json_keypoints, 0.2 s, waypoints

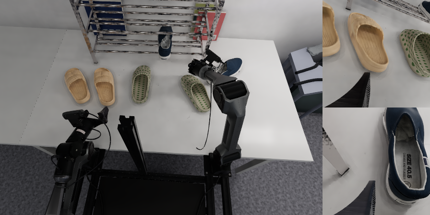R 453 -285 97, 48 -53 -70, -73 -68 1, 87. L 167 266 139, 91 -15 -38, 0 -93 36, 100. Camera -200 -24 892, 47 0 -88, 4 -100 2
{"right": {"points": [395.4, -221.3, 181.4, 492.3, -248.1, 96.8, 414.1, -320.9, 97.8]}, "left": {"points": [57.0, 283.6, 184.4, 166.7, 210.0, 161.1, 166.9, 321.6, 117.5]}}

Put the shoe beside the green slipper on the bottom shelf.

{"right": {"points": [396.6, -223.5, 179.1, 493.8, -250.6, 94.3, 413.7, -324.2, 95.8]}}
